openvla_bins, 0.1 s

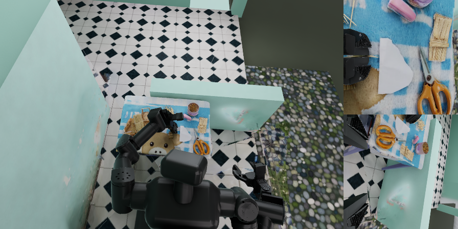R 402 277 1154, -13 -40 91, 99 -15 8, 82. L 30 112 1467, 40 46 79, -4 87 -49, 4. Camera 1347, 1 -49 -87

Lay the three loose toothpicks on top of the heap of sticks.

128 128 128 128 128 128 255 128 127 127 128 128 128 0
